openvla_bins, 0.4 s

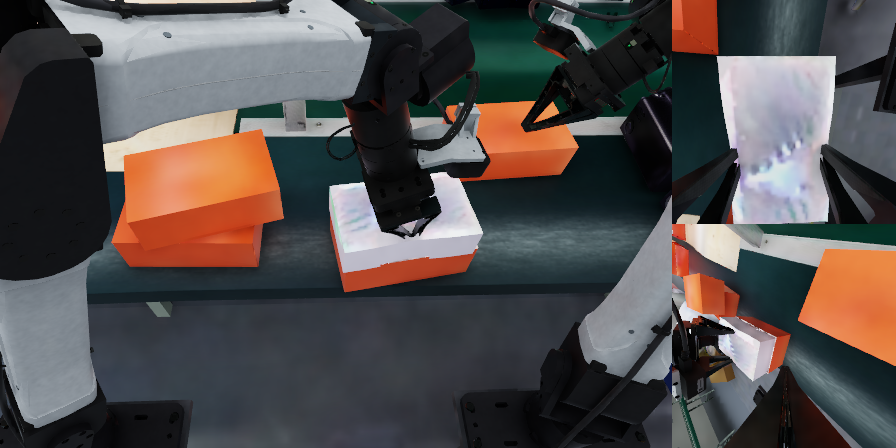R 254 -132 570, -64 46 62, 70 1 71, 0. L 83 -23 550, 27 51 82, 19 80 -57, 79. Camera 552, 2 -57 -82

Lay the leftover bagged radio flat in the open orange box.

128 128 128 128 128 128 0 128 135 139 128 128 128 178
